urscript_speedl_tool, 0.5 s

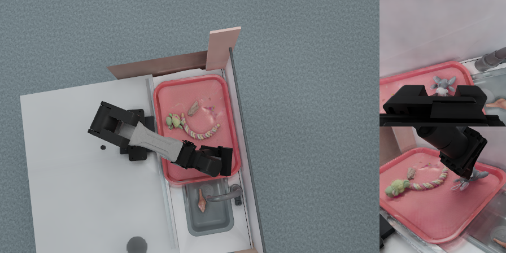R 88 1124 18, 65 75 8, -6 15 -99, 19. Camera 1168, 0 99 11, 100 0 0

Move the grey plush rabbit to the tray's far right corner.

speedl(in_tool([0.000, 0.000, 0.001, 0.00, 0.00, 0.00]), a=5)
rq_move(255)
